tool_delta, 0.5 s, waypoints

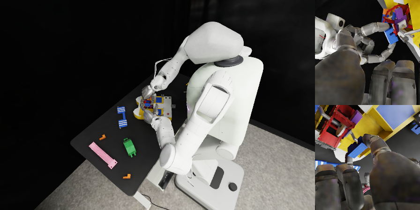R -77 836 775, -1 100 1, 100 1 -4, 36, tips -48 -74 198, -47 -122 200, -24 -79 96, -4 -83 91, 16 -88 80. L -51 806 714, 11 34 94, -97 26 2, 92, tips -58 44 199, -59 153 198, -25 76 100, -5 79 94, 14 83 85. Camera 935, 0 74 67, 100 0 0

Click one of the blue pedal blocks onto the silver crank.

R496496505500499500487t500500500r500500500l500500500 L499500500500500500502t500500500i500499500r500500500
